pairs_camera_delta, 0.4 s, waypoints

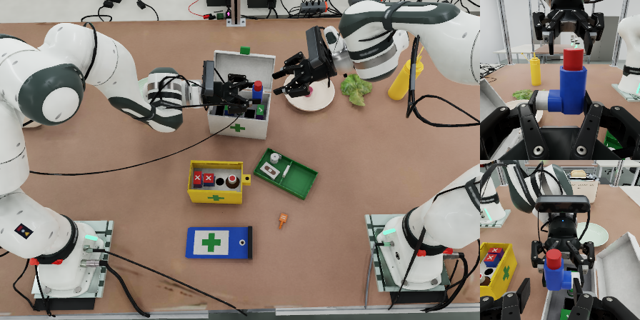R 108 -226 986, -85 25 47, -2 -90 44, 56. L 58 -212 1049, 100 -1 0, 1 90 -45, 62. Camera 1070, 0 -44 -90

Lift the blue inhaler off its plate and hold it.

R: rotation rx=+0.0 ry=+0.0 rz=+0.0 | L: position x=+0 y=-1 z=-2 rotation rx=+0.2 ry=+0.1 rz=-0.1 grip=-40
